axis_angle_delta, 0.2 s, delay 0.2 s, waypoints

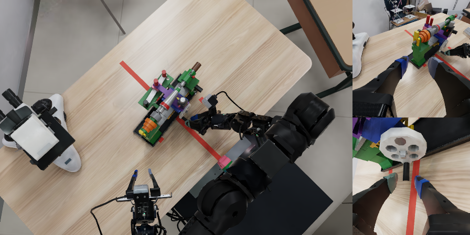R 257 -10 43, 69 53 -50, 11 -75 -65, 29. L 219 237 218, 75 -61 -25, -63 -77 0, 33. Camera 67 239 1402, 17 -16 -97, -69 -72 0

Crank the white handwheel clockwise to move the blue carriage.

right position: 0.9 0.7 -0.8; rotation: -0.35 -0.34 0.87 0.9; gripper: 2.4
left position: 0.0 0.0 -0.1; rotation: 0.33 0.94 0.06 0.5; gripper: 3.3
